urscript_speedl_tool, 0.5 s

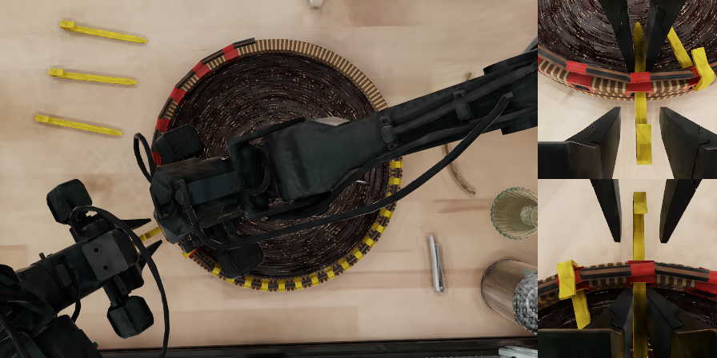R -100 658 -48, -54 79 -29, -48 -1 88, 7. L -147 648 -72, 57 77 30, 46 0 -89, 25. Camera 701, 1 100 0, 100 -1 0

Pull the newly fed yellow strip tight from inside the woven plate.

speedl(in_tool([-0.043, 0.000, -0.031, 0.00, 0.00, 0.00]), a=5) # right
rq_move(255) # right
speedl(in_tool([0.058, -0.001, -0.008, 0.03, 0.00, -0.02]), a=5) # left
rq_move(172) # left
